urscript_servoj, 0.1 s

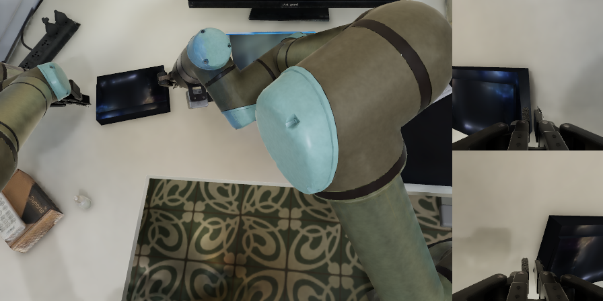R joints 109 -53 104 -174 -80 26, 630 104 49, 45 34 -83, -3 93 37, 10. L joints 94 -53 91 -132 -120 15, 672 354 52, 8 -49 -87, 21 86 -46, 8. Camera 12 12 902, 42 3 -91, -27 -95 -16
servoj([1.9051, -0.9257, 1.8090, -3.0325, -1.4017, 0.4593]) # right
rq_move(227) # right
servoj([1.6414, -0.9221, 1.5923, -2.2980, -2.0963, 0.2659]) # left
rq_move(231) # left

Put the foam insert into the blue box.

servoj([1.9048, -0.9209, 1.8078, -3.0375, -1.4027, 0.4593]) # right
rq_move(226) # right
servoj([1.6384, -0.9187, 1.5952, -2.3049, -2.0962, 0.2644]) # left
